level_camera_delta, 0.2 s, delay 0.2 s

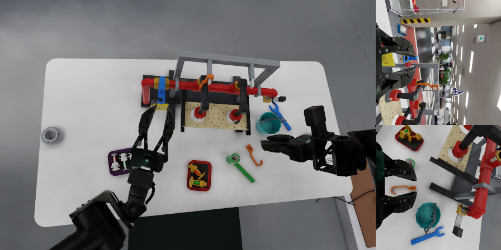R 394 733 151, -34 88 32, 89 20 41, 30. L 24 591 197, 22 -1 98, 98 0 -22, 29. Camera 850, 16 95 25, 99 -16 0

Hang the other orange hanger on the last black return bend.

R492550481480482466501 L413561433490513503501
